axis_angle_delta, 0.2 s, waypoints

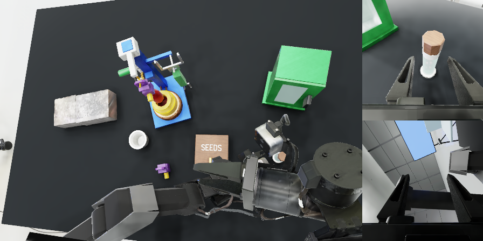R 282 -134 310, 13 99 -9, -38 -4 -93, 56. L 320 -284 45, 47 -82 -34, -87 -50 0, 49. Camera 302 -190 703, 17 24 -96, 5 -97 -23

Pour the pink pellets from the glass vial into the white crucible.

right rotation: -0.15 0.99 -0.02 0.1; gripper: 5.7
left position: 0.3 -0.4 -1.0; rotation: 0.93 0.34 -0.15 0.7; gripper: 4.8
